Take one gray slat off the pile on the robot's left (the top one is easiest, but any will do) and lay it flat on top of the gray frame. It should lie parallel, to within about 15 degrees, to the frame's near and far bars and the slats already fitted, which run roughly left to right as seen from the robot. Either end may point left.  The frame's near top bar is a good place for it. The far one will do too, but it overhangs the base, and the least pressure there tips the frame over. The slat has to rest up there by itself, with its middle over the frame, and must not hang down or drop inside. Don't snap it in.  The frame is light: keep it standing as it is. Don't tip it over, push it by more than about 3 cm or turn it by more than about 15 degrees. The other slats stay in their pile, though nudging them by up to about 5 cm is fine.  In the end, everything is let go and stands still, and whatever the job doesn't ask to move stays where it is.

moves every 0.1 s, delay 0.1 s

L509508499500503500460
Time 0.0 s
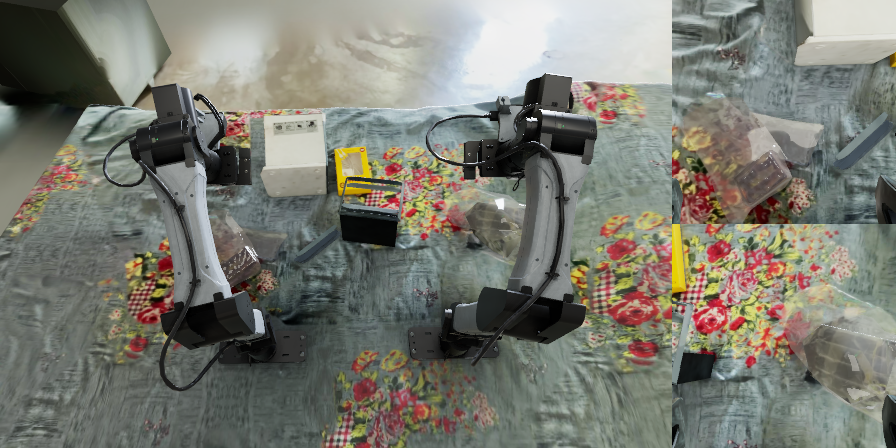C561 R571655367499588548600501499098 L438654364499588548600499504099

L517517498500506500460
L526526496499511499460
L529528493499513499471
L531528493500515499483
L524520494500512499500
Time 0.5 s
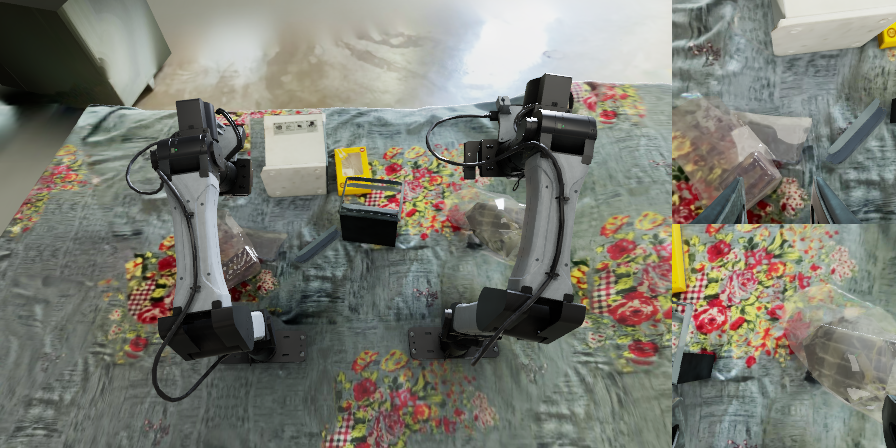C561 R571655367499588548600501499098 L446664363504589545600498494033

L525521494500513498500
L527524495501516498500
L530529493500518498500
L531531492500520498500
L531532492500521497500
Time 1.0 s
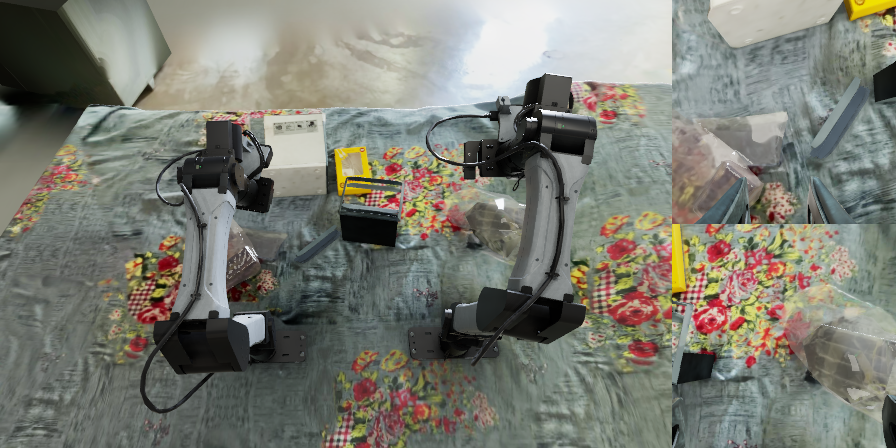C561 R571655367499588548600501499098 L454674362512590543598497479032

L528530492499520497500
L527531492499520497500
L527532492500521497500
L526532490500520497500
L524534489500520497500
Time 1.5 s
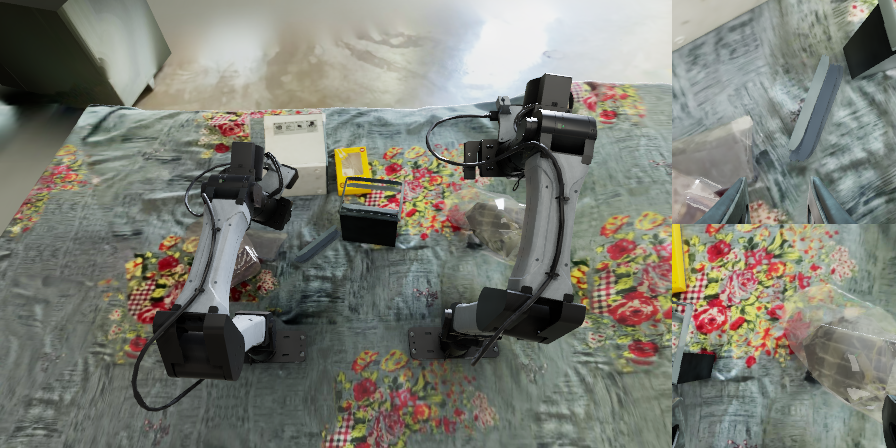C561 R571655367499588548600501499098 L464688360523590537590495457032

L522535490501520497500
L520536489500520497500
L517526490500516497500
L513523491500513498500
L509522493500510498500
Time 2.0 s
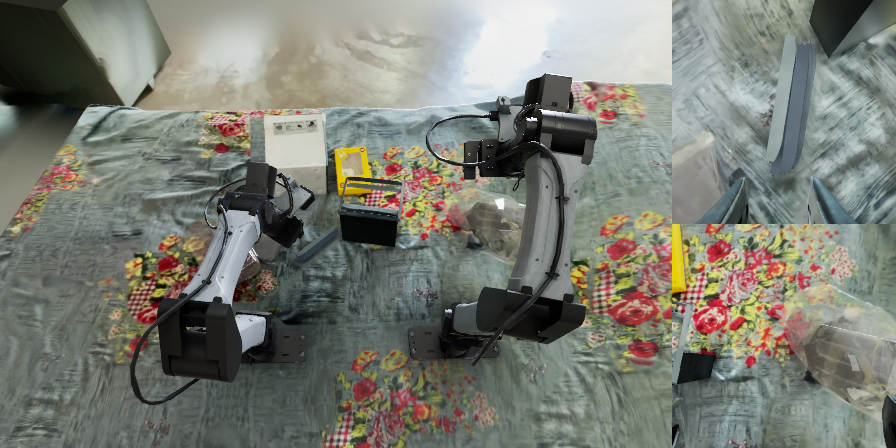C561 R571655367499588548600501499098 L470703357532590530578493438032

L507523492499509498500
L506521493499508498500
L506517494499507497500
L506514494499506497500
L506512494499505498500
